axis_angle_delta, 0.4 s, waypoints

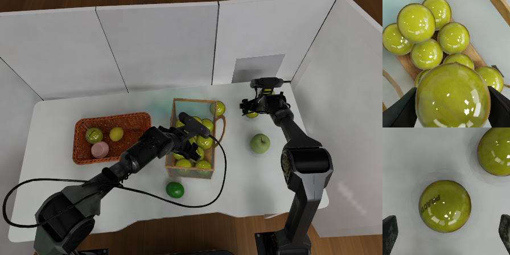R 513 -330 93, 44 -2 -90, -4 -100 0, 89. L 341 -34 183, 30 -31 -90, -70 -71 1, 63. Camera 28 -35 956, 43 -2 -90, -8 -100 -1

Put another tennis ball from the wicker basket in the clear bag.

right position: -0.5 0.3 -1.1; rotation: -0.04 0.98 0.20 1.6; gripper: 9.0
left position: 0.7 -0.4 0.8; rotation: -0.44 -0.90 -0.01 2.7; gripper: 5.0
